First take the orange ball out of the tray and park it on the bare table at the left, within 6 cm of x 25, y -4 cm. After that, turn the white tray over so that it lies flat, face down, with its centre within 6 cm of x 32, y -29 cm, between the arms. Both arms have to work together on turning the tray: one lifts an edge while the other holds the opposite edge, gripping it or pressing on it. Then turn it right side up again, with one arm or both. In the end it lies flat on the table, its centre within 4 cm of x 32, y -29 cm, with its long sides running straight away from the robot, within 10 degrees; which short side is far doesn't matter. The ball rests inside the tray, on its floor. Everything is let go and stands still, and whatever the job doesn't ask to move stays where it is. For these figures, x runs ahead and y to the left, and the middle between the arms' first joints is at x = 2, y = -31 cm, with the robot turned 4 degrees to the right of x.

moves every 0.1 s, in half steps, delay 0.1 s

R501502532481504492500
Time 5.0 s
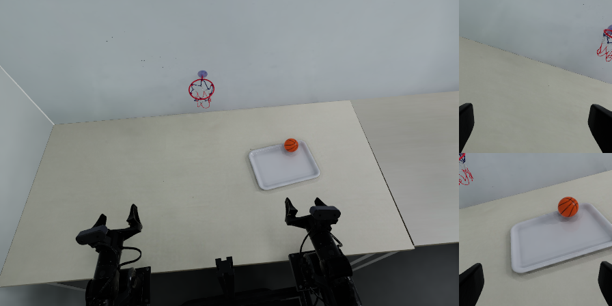C558 R556703333482532593596525510100 L410698320487520597595475518100

R502504544475504489500
R504496581461506484500
R506498619458504480500
R509508650454502475500
R514520662458498476500
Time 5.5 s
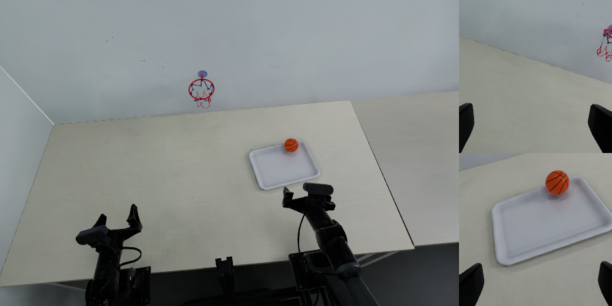C558 R556707349491562578599517499100 L410698320487520597595475518100

R516530662462498480500
R518540659462496482500
R519548651459498486500
R522552647459496488500
R524554643459496490500
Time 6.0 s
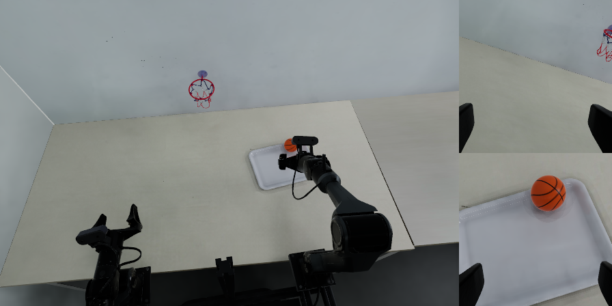C558 R559715382498583556600504498100 L410698320487520597595475518100

R524548621467494493500
R520542600472494495500
R515528556482496496500
R510514523490498499500
R506504505
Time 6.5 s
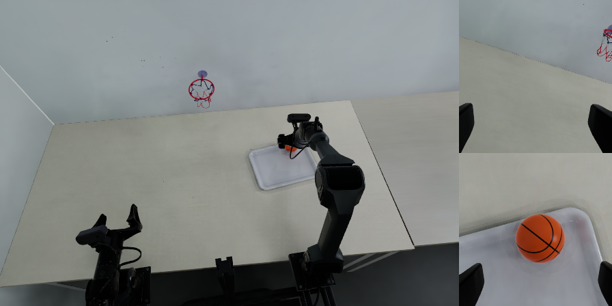C558 R562723401500592540600500500100 L410698320487520597595475518100

R506500503
R506498503
R506500503
R504500502
hold
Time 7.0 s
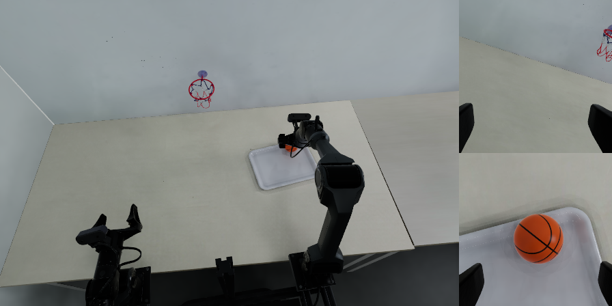C558 R562723401500592540600500501100 L410698320487520597595475518100

hold
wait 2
R498524516
R497548534
R496568542
R495574546
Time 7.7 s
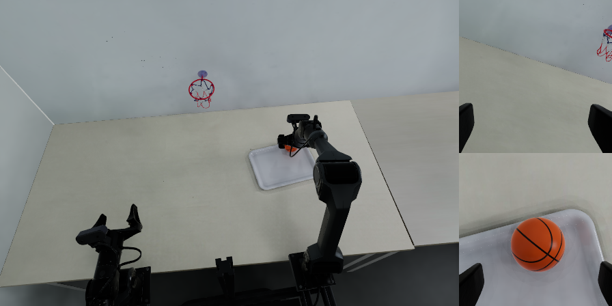C558 R562730404500593537600500501100 L410698320487520597595475518100

R496556538
R495540532
R496516522
R494502516506500501500
R495496512
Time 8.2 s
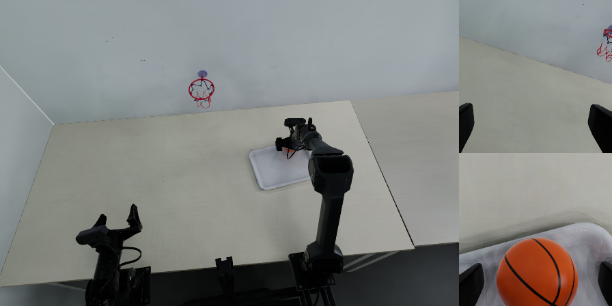C558 R562740408500593537600500501100 L410698320487520597595475518100

R495494510
R495494508
R495496508
R495496506
R496498504
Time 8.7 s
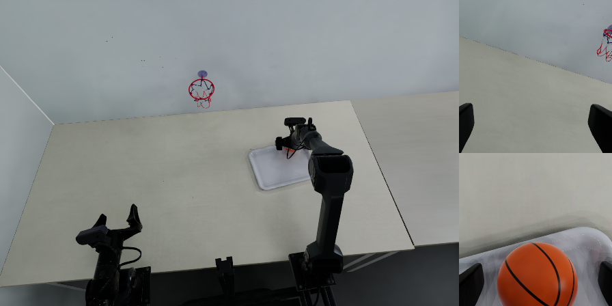C558 R562739410500592539600500501100 L410698320487520597595475518100

R496498502
hold
hold
R500498500500500500460 L500500500500500500460
R498498500500500500460 L500498500500500500460
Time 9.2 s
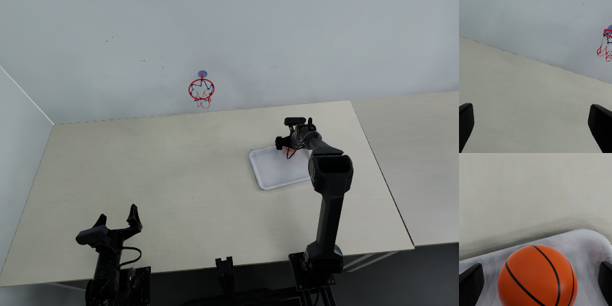C558 R562739410500592539600500501085 L410698320487520597595475518085

R500498500500500500460 L500498500500500500475
R500498500500500500479 L500498500500500500495
R500498500500500500491
R500498500500500500495
R494470497500498498495 L480506498488488501500
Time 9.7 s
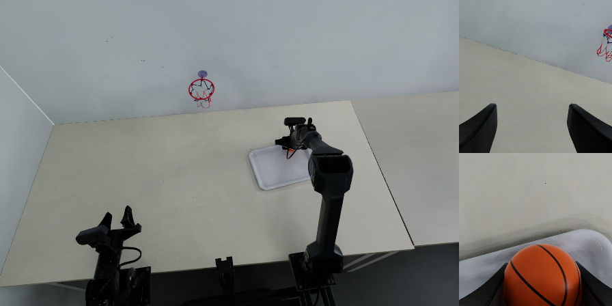C558 R562739410500592539600500501050 L410698320487520597595475518061

R486442495500496498495 L462514494478478500500
R446422477500484498505 L449520491470470499500
R409414463498474498500 L445524490466468499500
R377432448496466498500 L443524488464468498500
R364454434492462497500 L441524488464468498500
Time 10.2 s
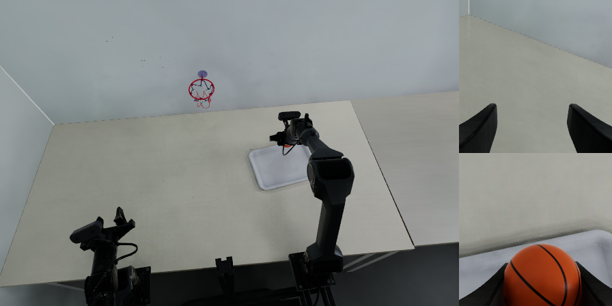C558 R549725407495591540599500511050 L400702319468538587589481541061

R363474426492462497500 L437524486464468496500
R365482422492464497490 L433524483464470494500
R365488420492466499490 L428524481464470494500
R365490420494466501492 L420526476462472496500
R367494420494468501492 L412526471465474492500
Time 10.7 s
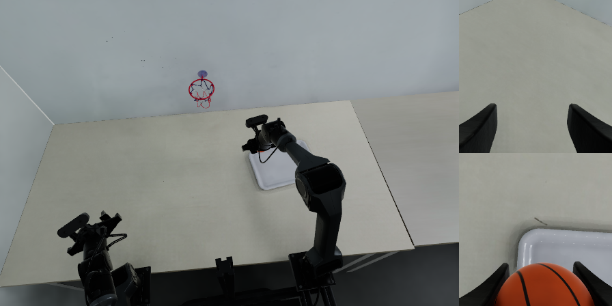C558 R519720393485592535593500538054 L386706315451558564576492565061

R367494418496468502492 L409528469465476490500
R367496418496470502490 L439518482479486492500
R367494418498470504500 L473508493490494495500
R367494420500470504500 L492502499
R367498420500470504500
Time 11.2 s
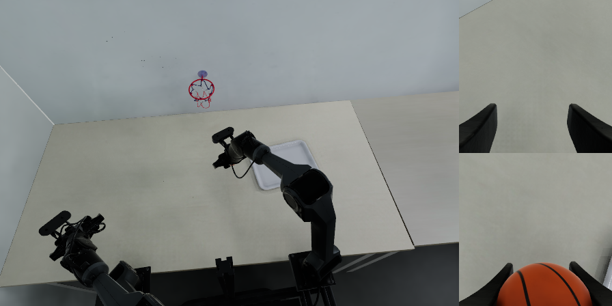C558 R490718377475592530581503558046 L375709311446569549568500574061

R369504419500470504500
R371508419500470504509
R372510417502470504500
R372510417503470506500
R372512415505468507500
